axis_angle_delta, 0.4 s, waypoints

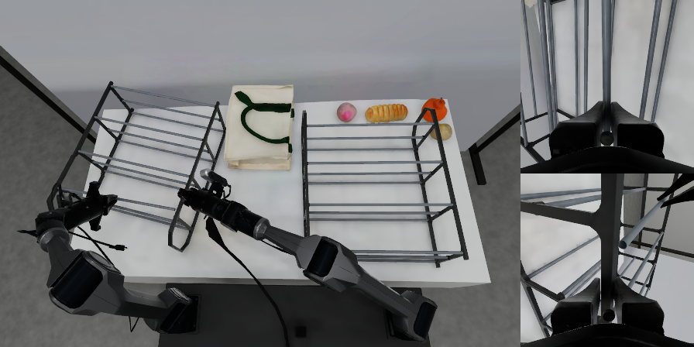R 323 314 179, 41 78 -47, 9 48 87, 15. L 306 537 190, 58 -15 -80, -79 14 -60, 7. Camera 18 7 1084, 38 8 -92, 2 -100 -8

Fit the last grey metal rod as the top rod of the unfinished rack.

right position: 0.1 -0.2 -0.3; rotation: 0.01 0.89 -0.46 1.1; gripper: 0.0
left position: -0.9 0.2 -0.3; rotation: -0.05 -0.10 -0.99 2.6; gripper: 0.0
